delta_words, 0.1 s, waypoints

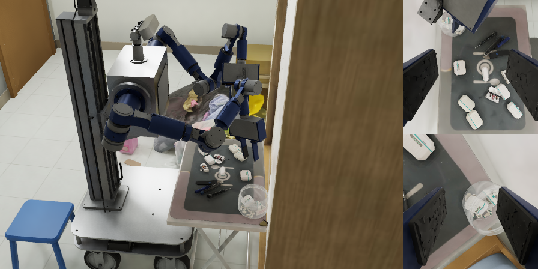R 200 1093 1441, 18 97 -17, 72 -25 -65, 44. L 155 945 1598, -6 82 -57, -99 1 11, 63. Camera 1279, 0 56 83, 100 0 0

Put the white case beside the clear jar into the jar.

R down 2 tipaway 0 L down 2 near 1 tipaway 0 open 1
